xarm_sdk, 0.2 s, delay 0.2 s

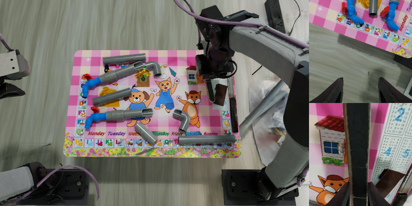R 332 -168 57, -5 -2 -100, 13 -99 1, 19. L 244 350 202, 11 -32 -94, -94 -35 1, 40. Camera 55 7 715, 27 0 -96, 0 -100 0
right.set_servo_cartesian([331.6, -168.4, 56.6, 179.5, 3.2, 7.3])
right.set_gripper_position(178)
left.set_servo_cartesian([244.4, 349.8, 202.0, 179.6, -20.1, -69.6])
left.set_gripper_position(377)

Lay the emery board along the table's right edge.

right.set_servo_cartesian([335.3, -178.2, 37.9, 180.0, 0.3, -3.1])
right.set_gripper_position(134)
left.set_servo_cartesian([244.4, 349.7, 201.9, 179.5, -20.1, -69.7])
left.set_gripper_position(382)
